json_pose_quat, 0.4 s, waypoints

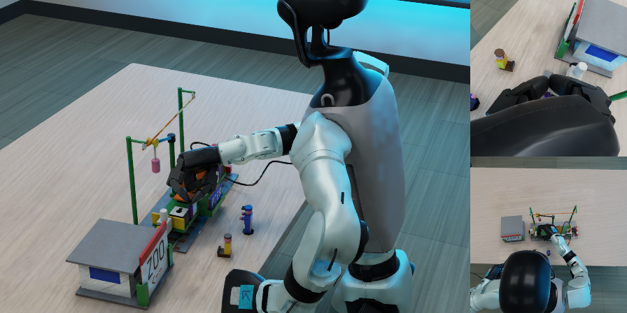R 288 30 83, -19 71 -68, 89 42 18, 0, tips -9 80 122, -7 86 119, -47 42 56. L 60 184 59, -6 -82 -57, 100 -7 -1, 0, tips 8 76 122, 7 83 124, 46 40 54. Camera -291 1056 861, 37 -79 -50, -91 -42 0
{"right": {"position": [0.288, 0.030, 0.083], "rotation": [0.286, -0.461, -0.791, -0.282], "gripper": 0.000, "thumb": [-0.009, 0.080, 0.122], "index": [-0.007, 0.086, 0.119], "middle": [-0.047, 0.042, 0.056]}, "left": {"position": [0.060, 0.184, 0.059], "rotation": [0.315, 0.646, 0.606, -0.340], "gripper": 0.000, "thumb": [0.008, 0.076, 0.122], "index": [0.007, 0.083, 0.124], "middle": [0.046, 0.040, 0.054]}}

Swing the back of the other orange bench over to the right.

{"right": {"position": [0.288, 0.024, 0.083], "rotation": [0.289, -0.461, -0.790, -0.282], "index": [-0.007, 0.086, 0.120]}, "left": {"rotation": [0.315, 0.646, 0.606, -0.341]}}
